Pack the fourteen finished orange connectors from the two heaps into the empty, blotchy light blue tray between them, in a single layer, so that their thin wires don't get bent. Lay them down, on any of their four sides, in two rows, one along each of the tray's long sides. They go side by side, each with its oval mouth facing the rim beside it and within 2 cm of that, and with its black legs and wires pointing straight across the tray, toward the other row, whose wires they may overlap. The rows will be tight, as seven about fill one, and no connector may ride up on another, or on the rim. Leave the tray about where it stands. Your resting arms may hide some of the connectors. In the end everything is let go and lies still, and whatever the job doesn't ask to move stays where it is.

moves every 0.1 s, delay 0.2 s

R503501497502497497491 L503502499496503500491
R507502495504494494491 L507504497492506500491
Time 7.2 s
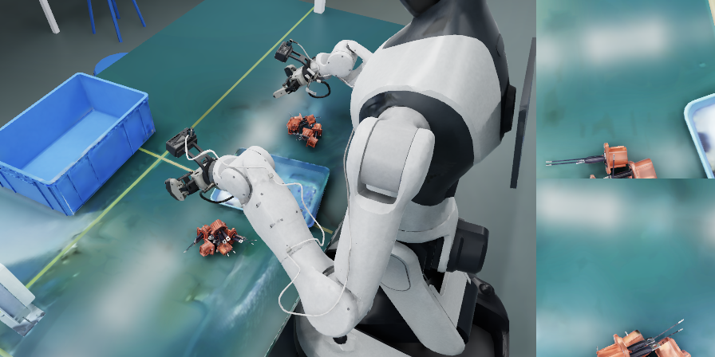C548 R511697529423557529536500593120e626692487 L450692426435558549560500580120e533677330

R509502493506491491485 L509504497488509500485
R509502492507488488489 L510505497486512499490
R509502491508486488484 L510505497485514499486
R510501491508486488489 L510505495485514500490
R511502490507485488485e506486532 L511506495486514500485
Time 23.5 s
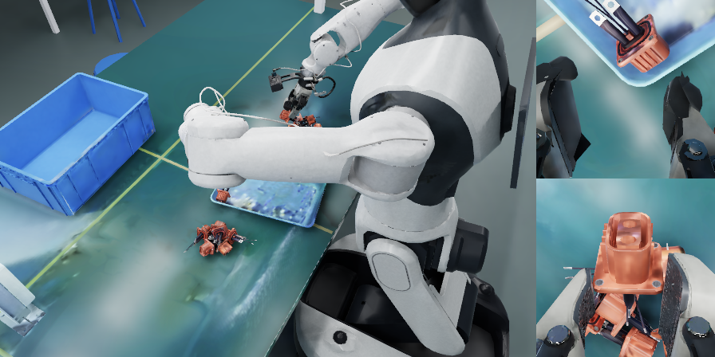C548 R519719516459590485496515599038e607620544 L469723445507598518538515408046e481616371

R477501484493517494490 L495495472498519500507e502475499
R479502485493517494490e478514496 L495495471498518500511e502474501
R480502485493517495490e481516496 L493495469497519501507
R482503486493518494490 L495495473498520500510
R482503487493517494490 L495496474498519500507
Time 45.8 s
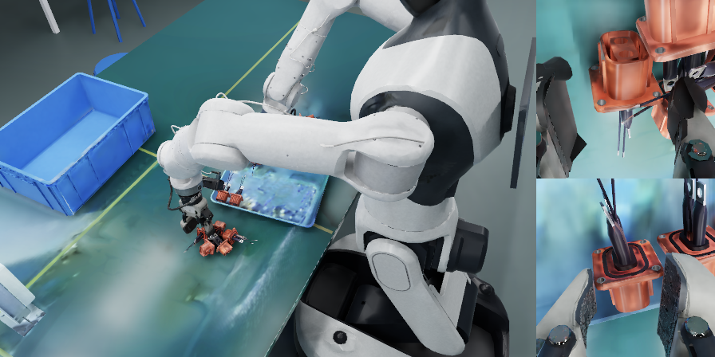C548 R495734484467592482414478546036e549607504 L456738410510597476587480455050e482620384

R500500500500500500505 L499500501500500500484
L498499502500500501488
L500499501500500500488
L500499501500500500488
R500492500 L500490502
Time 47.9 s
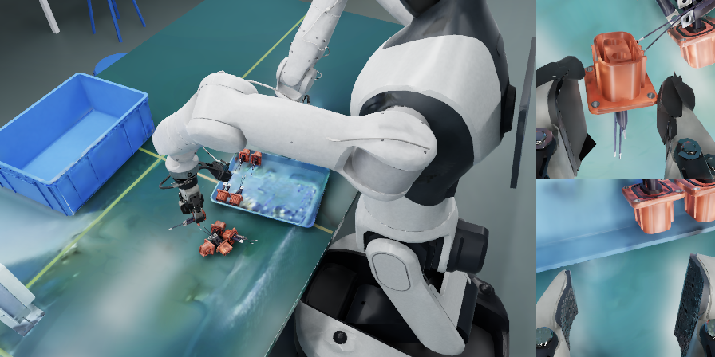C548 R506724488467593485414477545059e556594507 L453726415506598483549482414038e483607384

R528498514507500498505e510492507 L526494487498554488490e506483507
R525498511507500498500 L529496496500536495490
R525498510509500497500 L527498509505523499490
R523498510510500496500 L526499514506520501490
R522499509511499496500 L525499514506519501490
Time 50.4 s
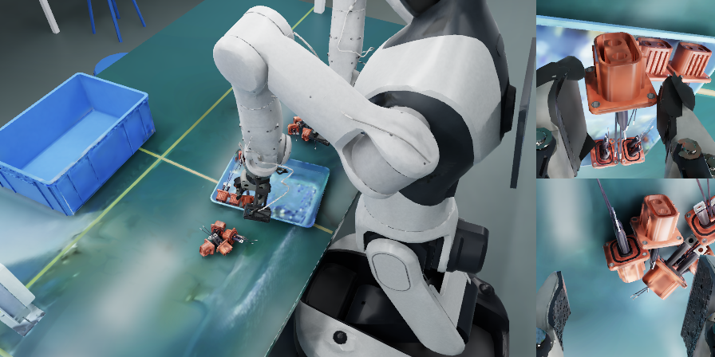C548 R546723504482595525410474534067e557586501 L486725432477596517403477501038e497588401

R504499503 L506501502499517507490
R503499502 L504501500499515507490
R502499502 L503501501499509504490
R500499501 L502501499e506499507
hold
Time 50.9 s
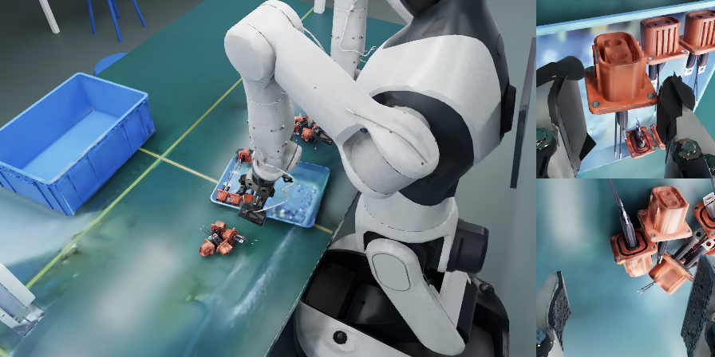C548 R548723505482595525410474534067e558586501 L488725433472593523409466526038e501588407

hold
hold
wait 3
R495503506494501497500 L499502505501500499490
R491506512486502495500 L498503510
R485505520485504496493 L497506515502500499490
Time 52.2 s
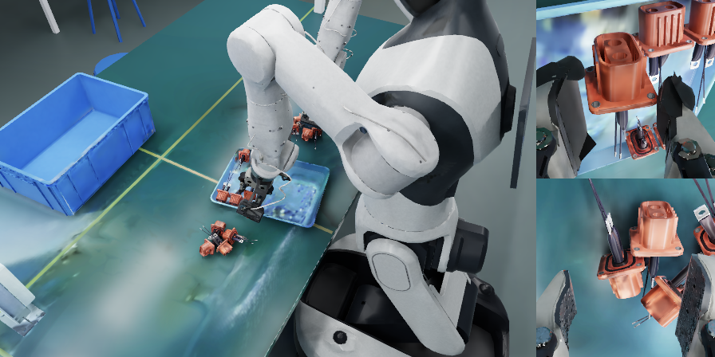C548 R542726513493599491409497542058e565588514 L488729440474593525409467526038e501592410

R493516509490502496500e501526518 L500512501
R497518504496501498500e499522512 L499511500
R501517496 L500509501
R502514497 L500507501
R501511498 L499505501
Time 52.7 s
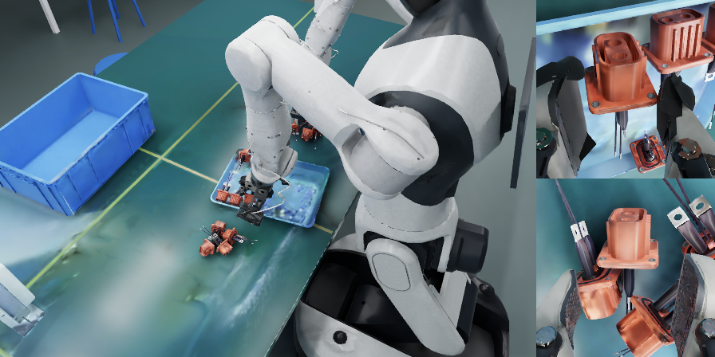C548 R539732517498597477411509545053e566597522 L488734440474593526409467526038e500597412

R501509498 L499504501
R500505499500500500471 L499503501500501500514
R500502500500500500471 L499501501500501500507
R499501500500500500481
R500501500500500500488
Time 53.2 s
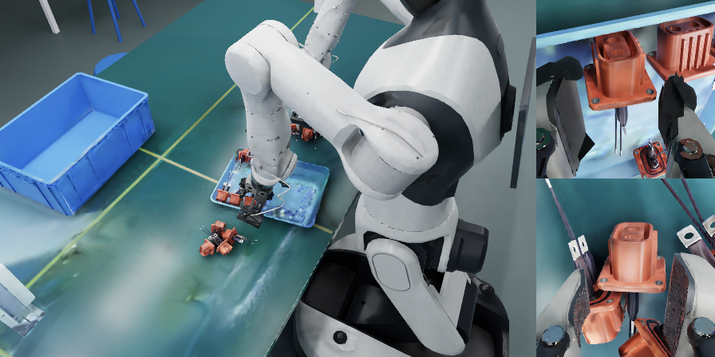C548 R539736516498597476411509545040e565601522 L488736440474593526409467527043e500599412

R500501500500500500488
R500501500500500500488
hold
R500494501 L500496501
R500488502 L500492501
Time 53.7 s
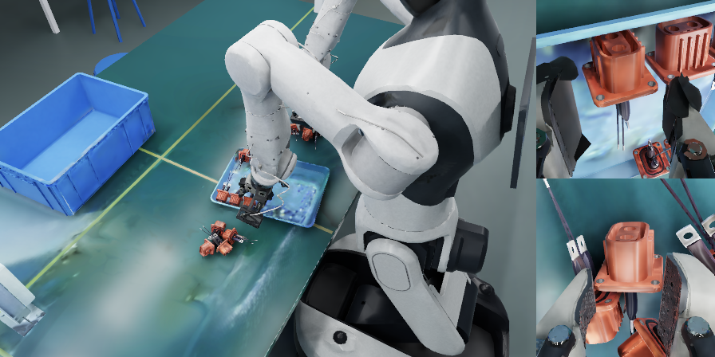C548 R539736516498597476411509545037e565601522 L488736441474593526409467527045e500599412

R500477503 L501486500
R500471504 L502482500
R500466505 L501477500501499500510
R500464505e521474502 L501475500501499500510
R500477503e516484503 L501484500500500500507e508484499
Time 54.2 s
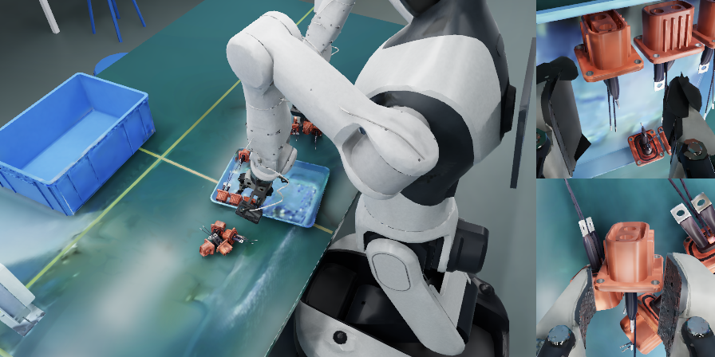C548 R539727517499597476411510545037e568594522 L487730441474593526410467527046e501594411

R498491500 L501494500e506493502
hold
L501500498
hold
hold
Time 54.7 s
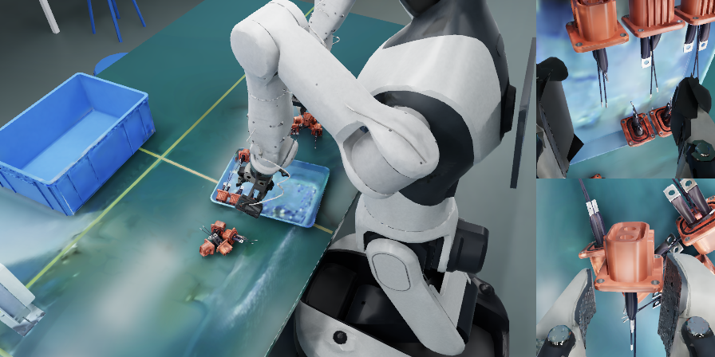C548 R539719518498597476411509545037e572588522 L487725441474593527410467527054e503589410

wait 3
R500500500500523494490 L498500497500499499500
R500500500500545489490 L495500495499499499500
R501501502501552487490 L492499492498500498507
R501501503501553487490e502502503 L491498492497500497507
R501501503501554487490e508504510 L488498490496500496508
R500501500499553488490 L487498490495500495505
R500501500499552488490 L485497488493500493506e503495500
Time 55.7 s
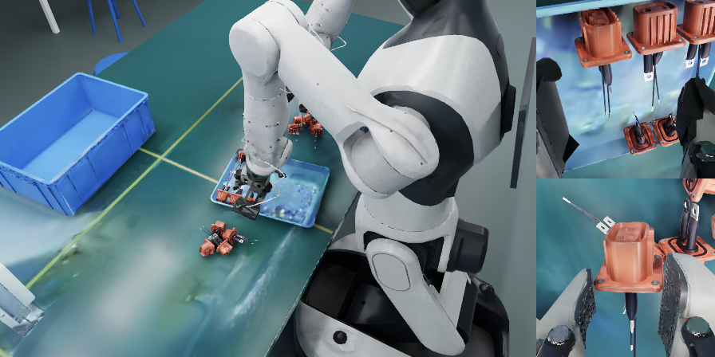C548 R538719517498598478474521594037e571588521 L486725437479595523408473528061e503587409

R501501501500552488490 L484497489492500492500e503496502
R501501500500552488490e517507517 L482497489492500492500
R501501500500552488490e520510520 L484498488491500491500
R495501492501537494490 L484498487491499491500
R490502488505522499490 L484498488492500492500
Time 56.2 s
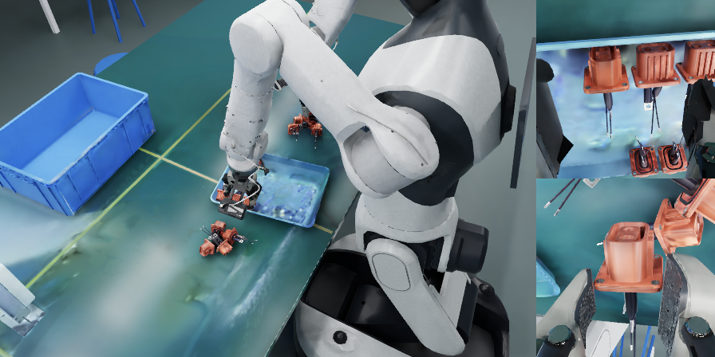C548 R538719519499598480575514564037e576590526 L480725430496600507405494531068e503586408

R487502482506517500490 L484499488493500493500e497508502
R485502480506517500490 L485499487494500494500e497509503
R483502477505517501490 L485499487495500496500
R483502476505518501490e492508499 L485499487496500496500
R483502476505518501490e490509498 L486499486497500497500
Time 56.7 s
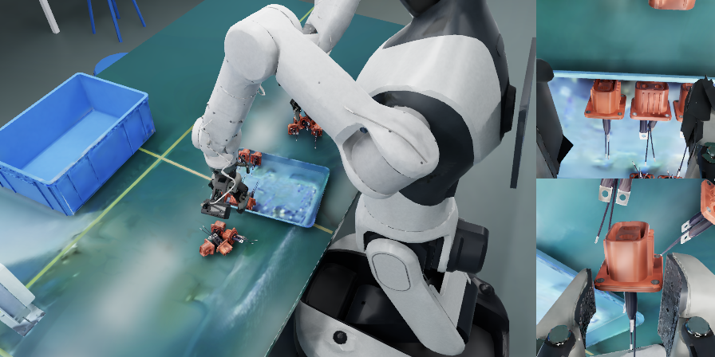C548 R529720511492599491594510533037e576592527 L474724423509599494405510531068e500590407

R482501474505517502490 L485499486
R481502474505517503490 L486499486e499503500
R481502475505517503490 L487499486e500503502
R482504476504517503490 L486499485
R481504475504517504490e483516492 L487499486
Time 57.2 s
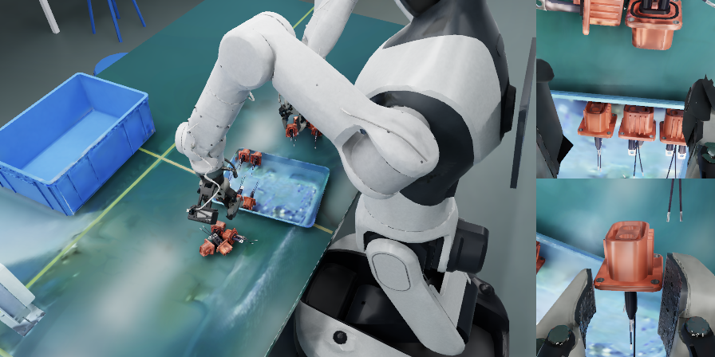C548 R519720500487599504599513500037e569596524 L468723417512599492406514531068e498591406

R483504478504516505490e486520496 L488499487
R486505479502514504490 L490499489e500503503
R489505483501511503490 L491499491e502504506
R493503491501505501490 L494500494
R495503494501504501490e500519508 L495500495
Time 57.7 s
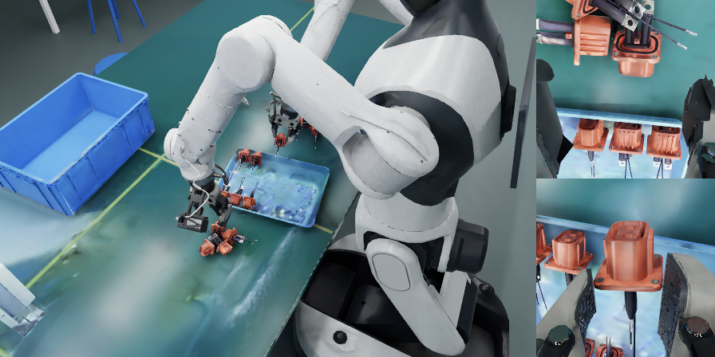C548 R512721491482597513595521475037e563602520 L464723412512599492406514530068e497592405

R494503494501505502490e502523511 L495500495
R495504491500506502490 L495500495e502504505
R495503493501505501490 L496500496e503504508
R496502494501504501490e499517504 L496500496
R496502494501504501490e502520507 L495500496
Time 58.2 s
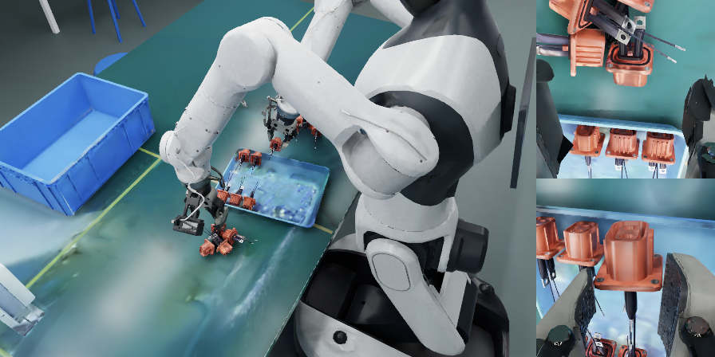C548 R509722488480597517591525467037e561609522 L462723410512599492406514531068e498593406

R496503494500504501490 L496500496
R496503496500503501490 L497500496
R498502499e501509503 L498500498e502503504
Re503508504 Le502503505
hold
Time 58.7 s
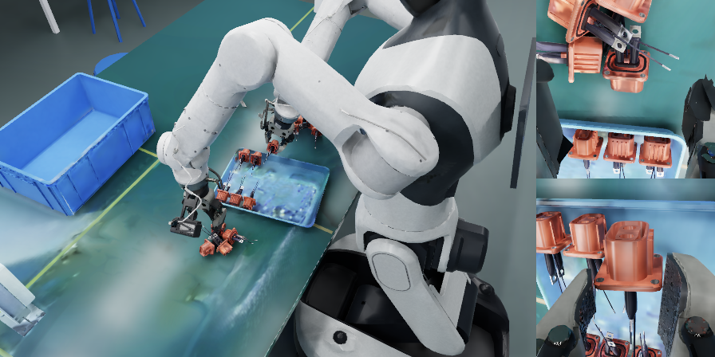C548 R506722486479596520588527462037e560614522 L460722408512599492406514531068e498593407

hold
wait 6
R496503495 L504505509501500498494
R491507491 L508511519503500497494
R490512489499499500490e495520496 L511518522504501497490
R492516491e497524498 L511522519504502497493
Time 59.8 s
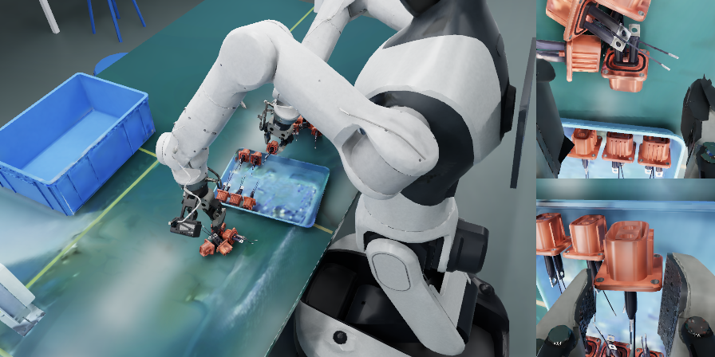C548 R505724484479596520588527462037e560618522 L461724411514599493406515530063e498596408

R497518495 L508523511503501498494
R500516497 L506523504
R501513498 L505520500
R500511498 L504517500
R500508498e502512501 L502512500e503512507
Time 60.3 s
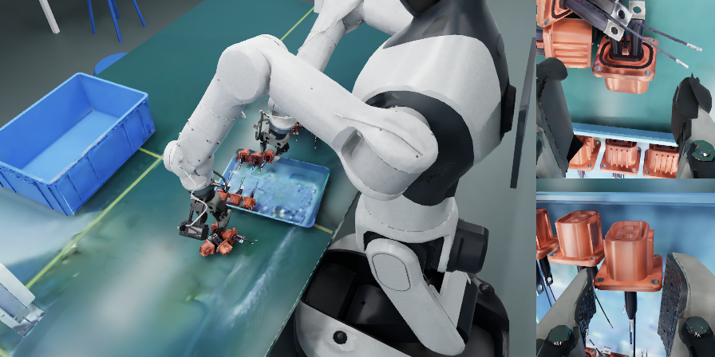C548 R503731483480596519589526462037e558625521 L465735416516599497407516532055e496603410

R500506498e503511502 L502509501e504509508
R501504499499500500514 L500504499500501500471
R500501500500500500507 L500501500500501500471
R499500499500500500505 L499500499500500500482
L499500499500500500488
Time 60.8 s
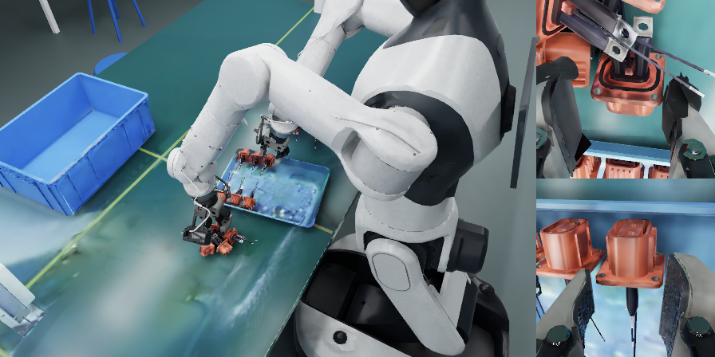C548 R503734482479596519589527462045e559629521 L466738416517599497407517533038e497607411

L499500499500500500488
L500500500500500500488
R500492499 L499490500
R500484499 L498481500
R499473500500500500509 L497467501
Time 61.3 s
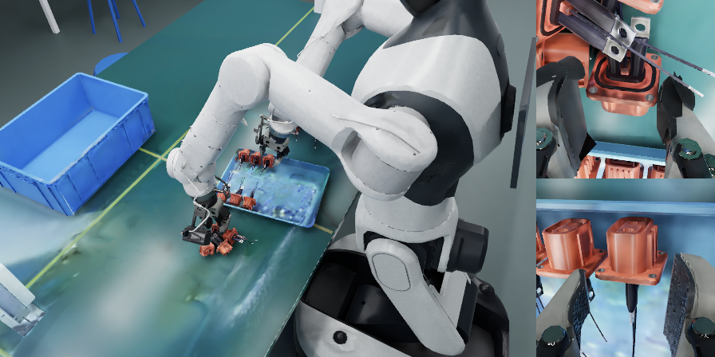C548 R503733482480596519589526462044e559628521 L465737416517599497407517532038e497605411

R499466501500500500509 L497459501
R498476501500500501507e508494509 L497472502
R498491501e506503506 L498490501
L502499499
L502500499
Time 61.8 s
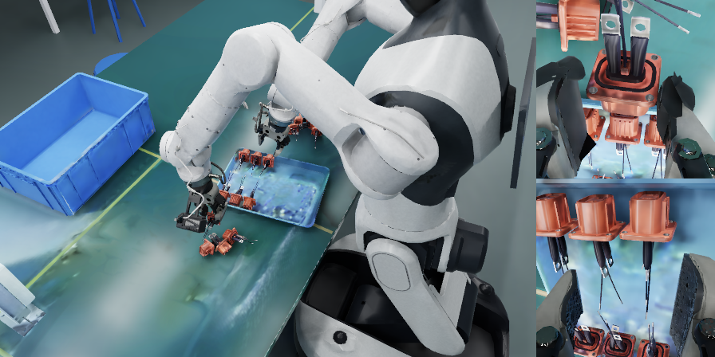C548 R503722482479596519589527462053e561624523 L464725416516599498407516532038e499596411

hold
hold
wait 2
R508499508 L500500500496478501490
R516498517 L500500501493455502490
R522497524500499499507 L501500498491447502490
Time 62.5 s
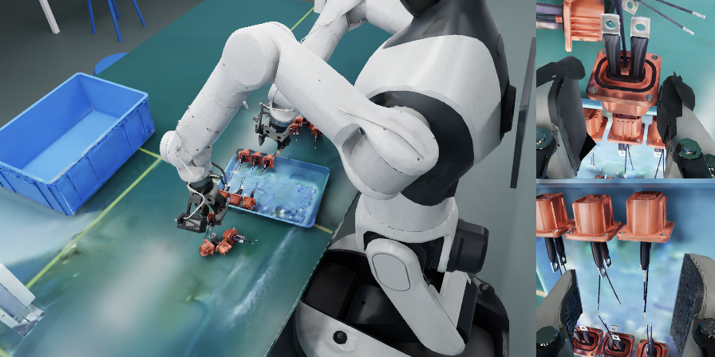C548 R503723482479596519589526462053e562624525 L464725416517599498405517527038e499596411

R525497526500499498507 L502500497490444502490e493495488
R516498518501500499505e519500515 L502501497493460501490e489494483
R516498517501499498505e519502513 L506499502495459499490
R521498519500498497500 L503500503493451501490
R524498524501499496507 L502500502492448502490
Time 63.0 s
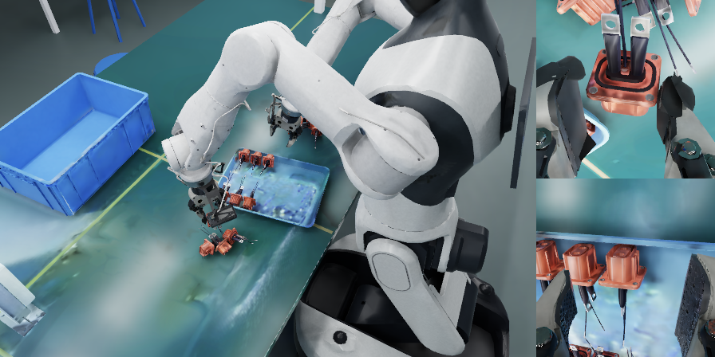C548 R513722492481596519590525464060e572622532 L463725414514599497414510450038e499596409

R522497523501499496505 L501499502493448502490e490496483
R520497521501498495500 L509499506497465502490e495492488
R519497521501497494500 L518500511500482502490
R517497519502497494500 L525500514500485504490
R516497518502497494500 L528500515501482505490
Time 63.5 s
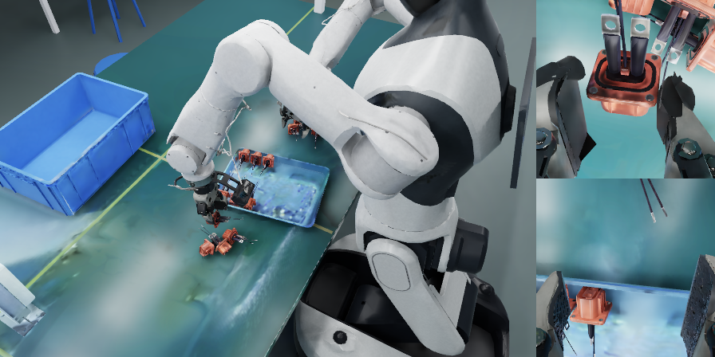C548 R525721503489597520593517468067e581620538 L466725414512599497475500403038e496593405

R515498516501497493500e512500505 L530500515501482504490
R515498516501497493500e512501505 L529500514501482503490
R513498514501498494500 L526499514502482504490e502491496
R513498514501498495500 L525499512502482504490e501492494
R511498514501498496500 L524499512503481503490
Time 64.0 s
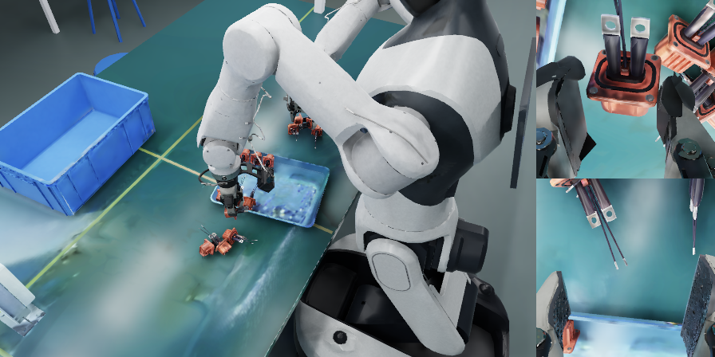C548 R534720511501598522597505476067e588619540 L479725421501600501512501401038e500587406

R511499514501499496500 L522500511503481503490
R510499512 L520500510503481503490
R509498512500499498500 L520500510503482503490
R509498510 L518500510504482503490
R508498509500500499500 L517500509504481502490e494502493
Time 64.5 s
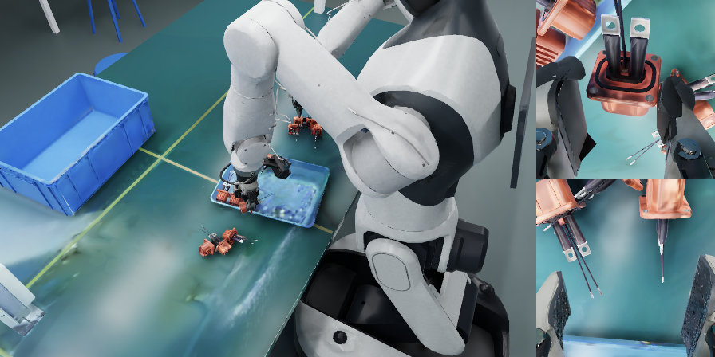C548 R539720516506597523598499478067e592618542 L489725426494600505542507410038e501585405

R508499508 L515500507505481502490e491504491
R507499508 L516501508505481502490
R507499507 L515501506505482502490
R506499506 L514501507506483502490
R503499504 L510501503503489500490
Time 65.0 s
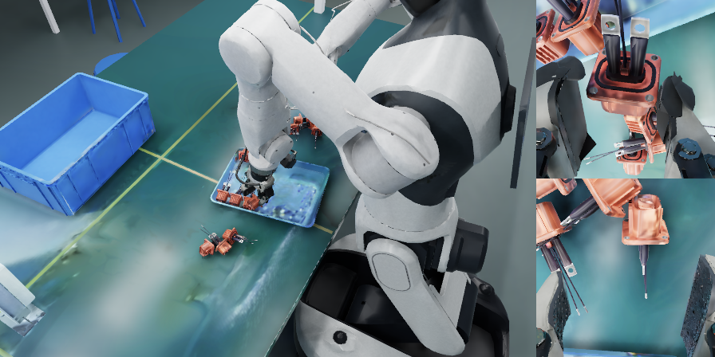C548 R543719521507597523598498479067e597617543 L495725430485598509570517430038e499586402

R503499504 L509501503503489500490
R504499504 L507500504505486501490
R503500503 L509501503504489500490e491508492
R503500503 L508501502504488500490e489511490
R503499504 L508501504506483501490
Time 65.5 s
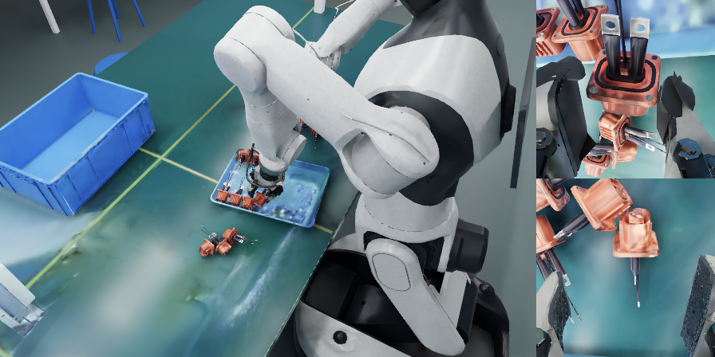C548 R545719523507597523598498479067e601617544 L499725432479597512584524451038e496589400

R503499504 L509501503506484501490
R503499503 L509501503505487500490
R502500501 L506501502503493499490
R500500500 L504501501
hold
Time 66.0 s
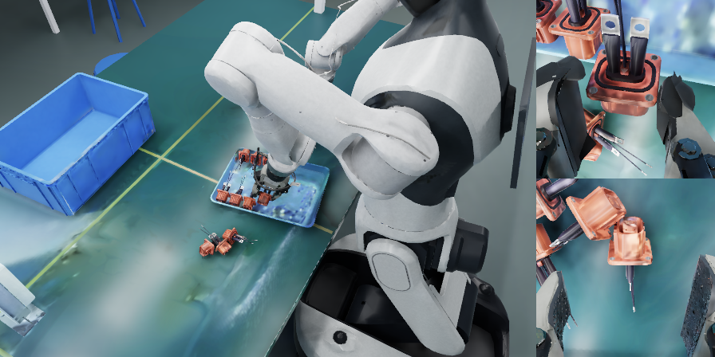C548 R547719524507597523598498479067e602617544 L502725433474595515592529474038e492594398

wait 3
R498506492500500500494 L497505504
R497513484500500501494 L494510506
R499522481500500500489 L493515506
R500526483500500500492 L494517503
R501526492500500500493 L497517501
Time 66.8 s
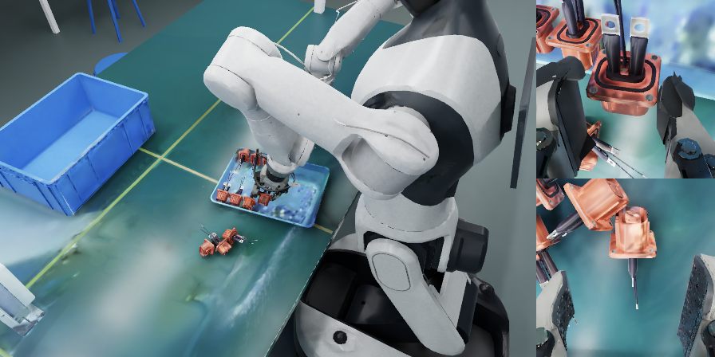C548 R546722521506597523598499478061e599619544 L501728435475595516592529475038e491596398

R502525499 L498515500
R503521503 L499512499
R503518503 L498510500
R502513503 L498508500
R502510502 L498506500e497508498
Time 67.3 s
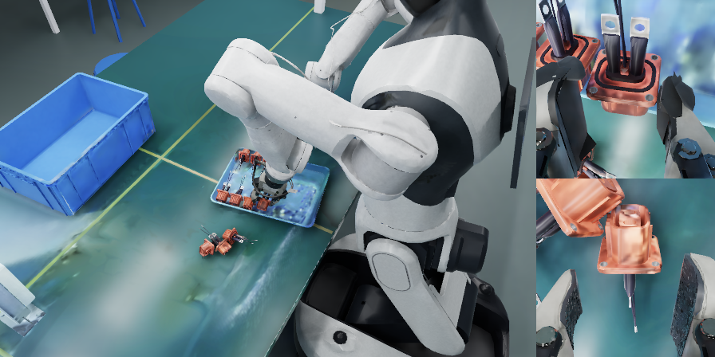C548 R546734519505597523598500479053e593624542 L501735435475596515592528475038e490603400

R501505501500500500471 L498504500500499500514e497505497
R501502500500500500471 L499501500500499500507
R500501500500500500481
R501501500500501499487
R501501500500501500487
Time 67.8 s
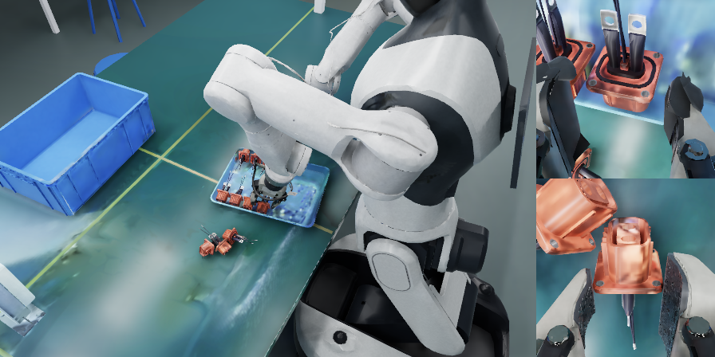C548 R546736519506597523598500479038e593626542 L500737435475596515593529475045e490605400

R501501500500500500487
hold
R500495499 L500496501
R500489499 L500492501
R499479498 L500486500
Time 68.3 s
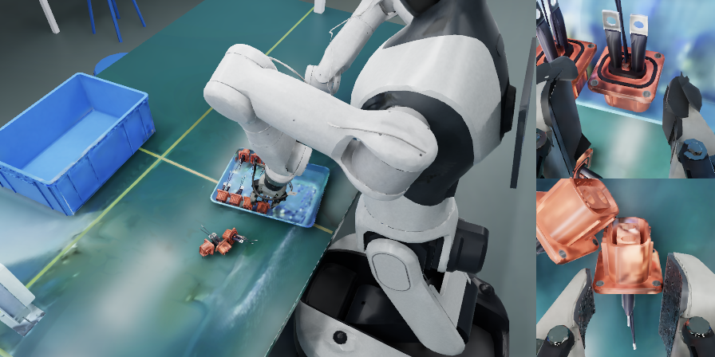C548 R546736519506597523598499478038e593625542 L500737435474595515592529475045e490604400

R498472497e512493503 L500482499
R497468497e513491503 L500478500500500500510
R497467496 L500476500501500500510
R497479498 L500484501501500500507e499489489
R498492499 L500494500
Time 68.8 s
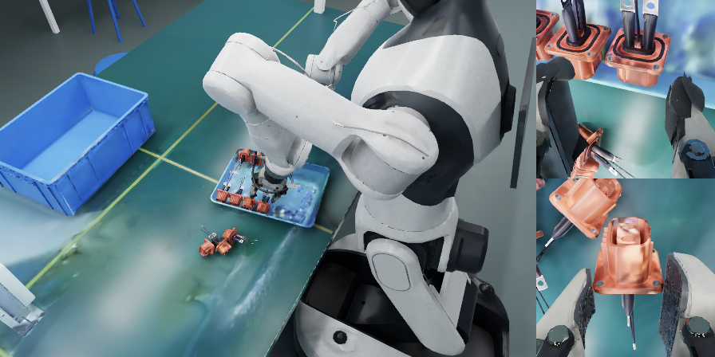C548 R546725518507597523598499478038e597622543 L500729435474595515592529475050e491598398

hold
hold
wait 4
R490500489499501502490 L490499490496506498500
R480501477497501505490 L479498479493512496500
R482501479497500504490 L474497482494508498500
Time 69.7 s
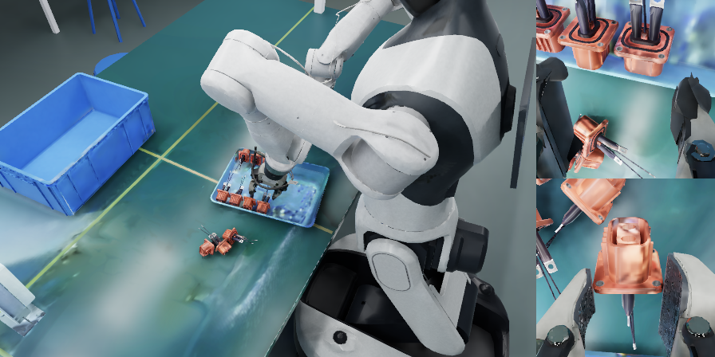C548 R545721517506597523597500478038e598620543 L501726435476596515592527473054e490595395

R484501478496500506490 L473497482495507499507
R479501474495501509490 L472497479495509498507
R477501469493501510490 L467496474495509498505e497492479
R485501479495500507490 L476497483497505499500e496496483
R485502479496500506490 L477498483497505498500
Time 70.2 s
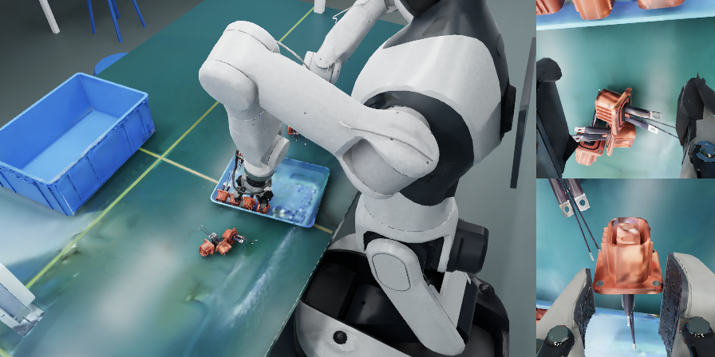C548 R535721506494598516596510475038e592622542 L490725424485598508586517453061e491589390

R479502473495501508490 L475497480496509497500
R477502470494501509490e492515497 L468496476496508498500
R484502480495501506490e497514498 L476497483497505499500
R488503483497501503490 L480498485498504499507
R487502484499500502490 L483498487498505498507e497501489
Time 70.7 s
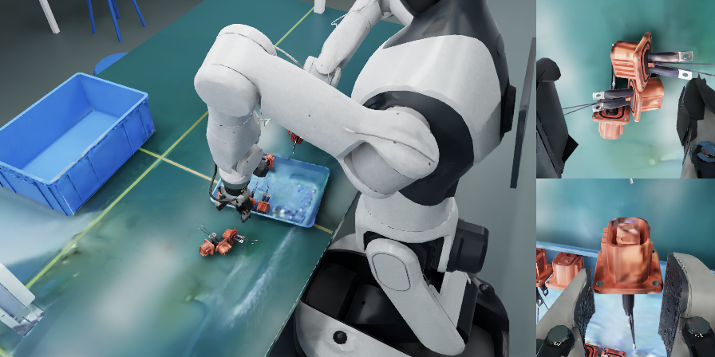C548 R526721494481598508594521473038e588626541 L479724414491600504580509440061e490587383

R488502484499500502490 L482498487498504499505
R490502488 L486499491499503499500
R493502490 L489499491498503499500
R494501492499500501490 L490499492499502499500
R495501493 L491499494499502499500
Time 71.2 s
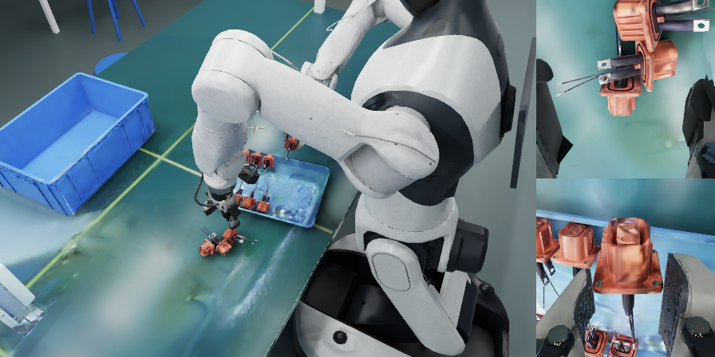C548 R521722488477597506593523471038e583629539 L473723409495600501574505433068e489587380

R494501493 L491499494
R494501493 L492499495499502500500
R494502493499500501490 L492500494
R496501495 L494500496
R498501497 L496500497
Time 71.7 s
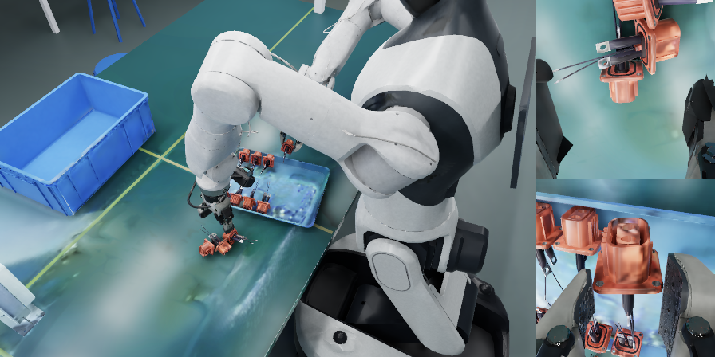C548 R518722484476597505593524471038e580629537 L469723406496600499571502430068e489588379

L498500499
L498500499
L498500499
L498500499
L498500499
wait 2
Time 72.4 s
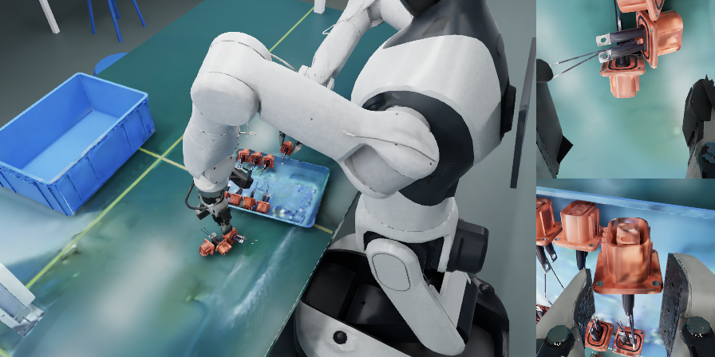C548 R518723484476597505593524471038e579630537 L468723405496600499572502430068e488588378

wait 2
R499500499 L498501498500500499495
R498501498 L496502496500500498495
R498502498 L494503495
R498502497 L494503496501499499500
R498502497500501499490 L495503496501499498500
R498501497 L495502495
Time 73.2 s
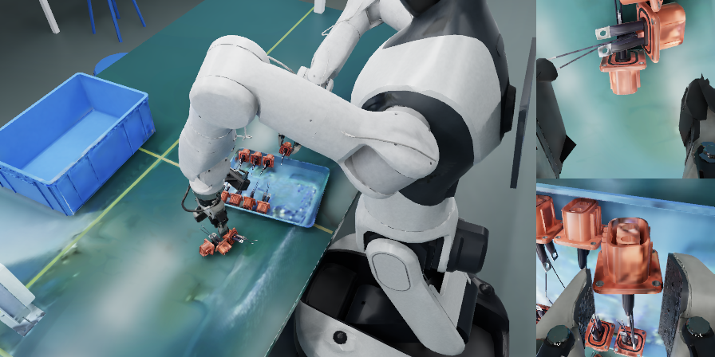C548 R517723483476597505593525471038e579630536 L467724404498600500572501430064e488589378

R498502498 L495503495501499499500
R498503497499500499490 L496504495501499498500
R498504496 L495504495
R498503496 L495503496500499499500
R498503496500500498490 L495503496500499498500
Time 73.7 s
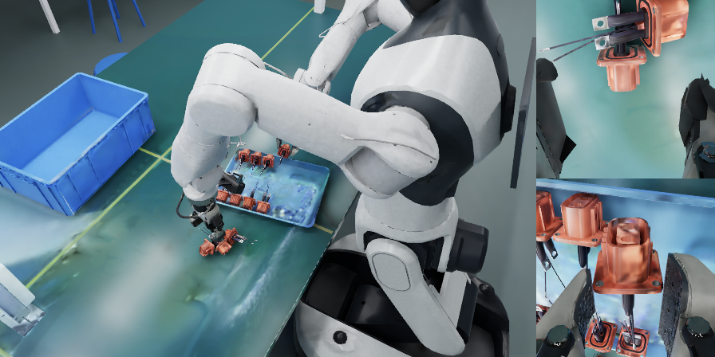C548 R515724481477597504592524470038e577631535 L464725402501600501573500431064e487591376

R498503497 L496503496
R498503498 L496504496501499499492
R499504497 L497505497501499499492
R499505497499500499490 L496505496500499498495
R499505497 L496505496
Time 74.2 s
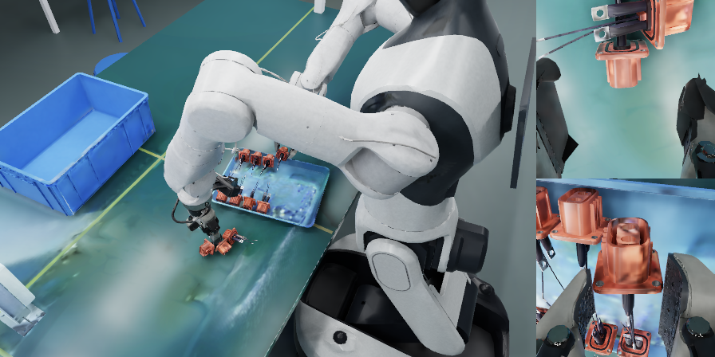C548 R514726480478597504593522470038e574632533 L462727400504600502573499432059e485593375

R499505498500501499490 L496505497501499499500
R500505498 L498506498
R500506499500500499490 L499507498500499499500
R500506499 L499507499500499498500
R500506499499500499490 L499507500
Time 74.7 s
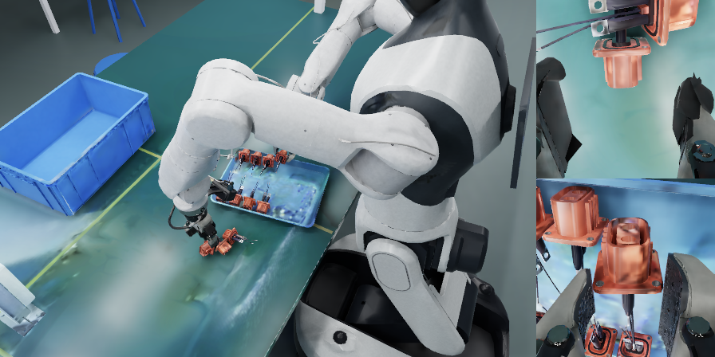C548 R513728479479598503593521469038e573634532 L461730398506600502574497433057e484597374

R501507500 L499507501
R502507501 L501507502e498507496
R502507500 L501507503e498507496
R501505500 L501506503
R501505500 L501506503
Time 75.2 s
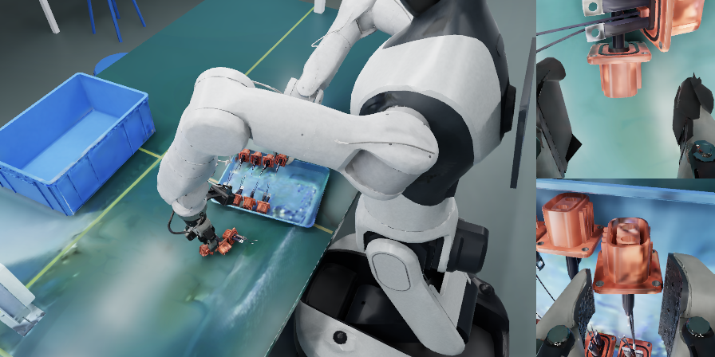C548 R513731479480598503593520469038e572635532 L461733398508600502575496434057e483600374

R501505500 L500506503
R501505500 L501506503
R501505501 L501506503
R501506501 L501506503
R501505500 L500506503
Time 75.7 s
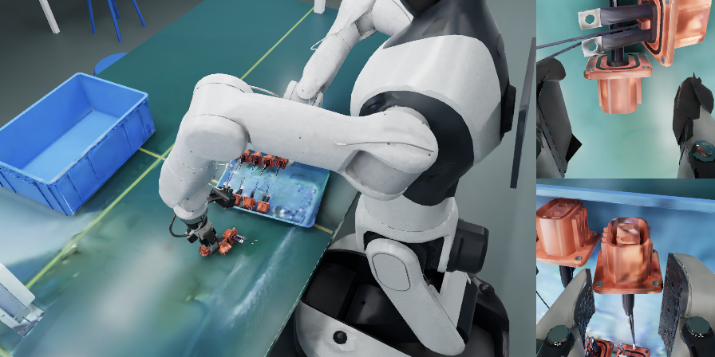C548 R513733478480598502593520469038e572636531 L461736398508600502575496434057e483603374

R501504500 L500505503
R500502500 L500503503
L500501503
L500500503
L500499503
